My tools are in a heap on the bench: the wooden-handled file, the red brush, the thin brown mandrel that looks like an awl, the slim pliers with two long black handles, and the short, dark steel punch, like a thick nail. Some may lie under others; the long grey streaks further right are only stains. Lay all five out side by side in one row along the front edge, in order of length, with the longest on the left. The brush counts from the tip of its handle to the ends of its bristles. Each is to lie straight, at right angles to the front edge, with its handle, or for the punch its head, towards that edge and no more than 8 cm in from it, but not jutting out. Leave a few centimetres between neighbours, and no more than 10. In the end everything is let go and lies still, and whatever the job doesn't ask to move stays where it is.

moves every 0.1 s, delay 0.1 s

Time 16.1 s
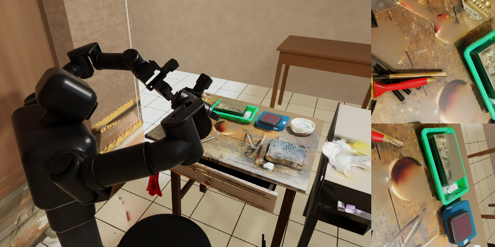C532 R527653510551562560570510429094e497600389 L488654538547583531555500416080e381606546

R482547506488510505500e494509538
R484539502490509503500e494508532
R486531501492506502500e494507525
R490523499494504502500e496506517
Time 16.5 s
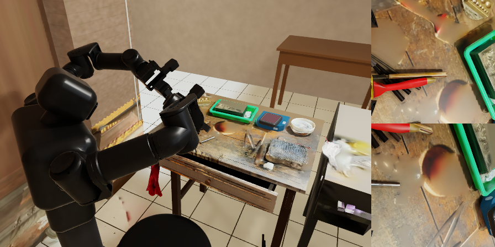C532 R520671512554573542559503419094e495603404 L488654538547583531555500416080e381606546

R495512499497503501500e497504510
R498505499e499502504
R500503500
R500502500
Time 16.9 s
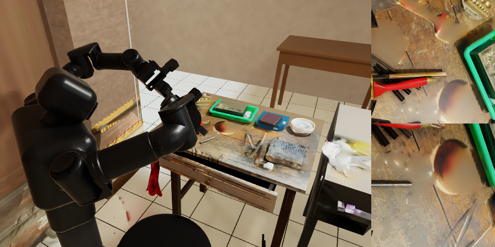C532 R518675512554575537556500417094e494605408 L488654538547583531555500416080e381606546

hold
hold
R503506502499500500460
R506510504499500500460
R508512505500500500460
